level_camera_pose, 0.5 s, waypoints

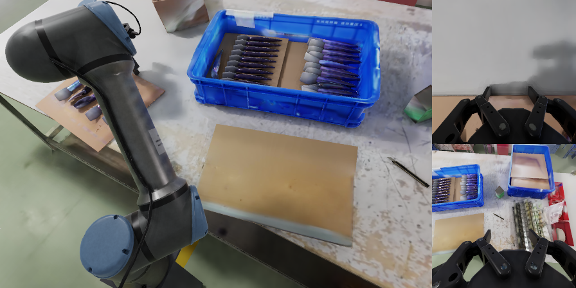R 489 339 196, 20 88 43, 91 -1 -41, 88. L -452 765 905, 8 99 10, 80 0 -59, 88. Camera 766, -9 83 54, 99 10 0
R622585299520588543591499459088 L387691476508599510580500441088

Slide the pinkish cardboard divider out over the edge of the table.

L385691474508599511580500441087
